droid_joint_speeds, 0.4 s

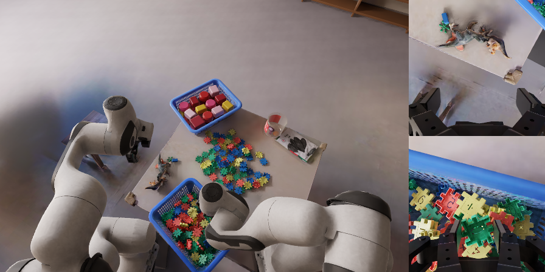R joints 47 -17 23 -168 11 152 43, 137 -6 112, 2 -1 -100, -49 -87 0, 37. L joints 0 -41 -1 -153 1 113 46, 333 306 309, 2 2 -100, -100 4 -2, 85. Camera -119 24 1217, 51 1 -86, 4 -100 1

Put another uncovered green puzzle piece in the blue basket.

[-0.03, 0.00, 0.04, 0.01, 0.01, -0.01, -0.01, 0.34, 0.00, 0.00, 0.00, 0.00, 0.00, 0.00, 0.00, 0.00]
